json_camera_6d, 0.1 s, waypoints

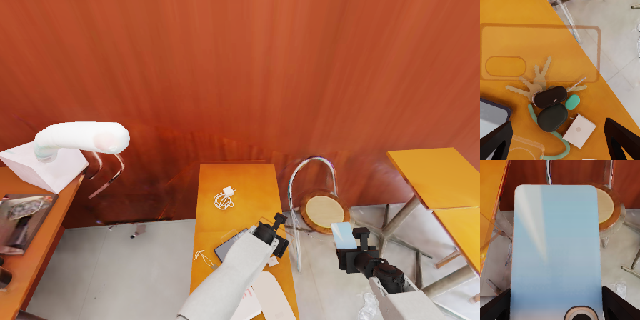R 375 314 820, -4 0 100, 100 -5 4, 74. L 123 320 920, 24 39 89, 82 40 -40, 79. Base. Camera 976, 0 -69 -72
{"right": {"position": [0.375, 0.314, 0.820], "rotation": [-0.055, -0.998, -0.007, 0.998, -0.055, 0.041], "gripper": 0.074}, "left": {"position": [0.123, 0.320, 0.920], "rotation": [0.515, -0.826, 0.228, 0.824, 0.404, -0.399], "gripper": 0.079}, "base": [0.000, 0.000, 0.000]}

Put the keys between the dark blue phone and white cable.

{"right": {"position": [0.375, 0.314, 0.820], "rotation": [-0.049, -0.999, 0.004, 0.998, -0.048, 0.045], "gripper": 0.058}, "left": {"position": [0.118, 0.339, 0.947], "rotation": [0.491, -0.830, 0.264, 0.846, 0.382, -0.371], "gripper": 0.079}, "base": [0.000, 0.000, 0.000]}
